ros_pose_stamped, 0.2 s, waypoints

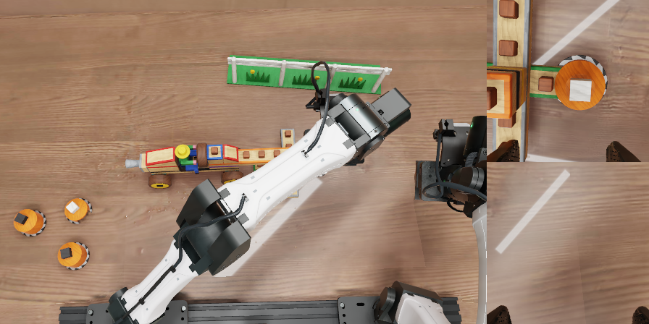R 237 -322 167, 34 -10 -93, -8 -99 8, 58. L 306 -125 142, 27 3 -96, 4 -100 -2, 44. Camera 20 38 903, 33 -1 -94, -2 -100 0
right_pose: {position: {x: 0.2375, y: -0.3218, z: 0.1672}, orientation: {x: 0.983, y: -0.031, z: 0.175, w: 0.046}}
right_gripper: {position: 0.0581}
left_pose: {position: {x: 0.3057, y: -0.1252, z: 0.1425}, orientation: {x: -0.990, y: -0.017, z: -0.136, w: 0.010}}
left_gripper: {position: 0.0437}

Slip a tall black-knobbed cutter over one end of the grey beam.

right_pose: {position: {x: 0.2374, y: -0.3221, z: 0.1675}, orientation: {x: 0.983, y: -0.032, z: 0.175, w: 0.046}}
right_gripper: {position: 0.0576}
left_pose: {position: {x: 0.3173, y: -0.1009, z: 0.1721}, orientation: {x: -0.991, y: -0.007, z: -0.130, w: 0.007}}
left_gripper: {position: 0.0440}
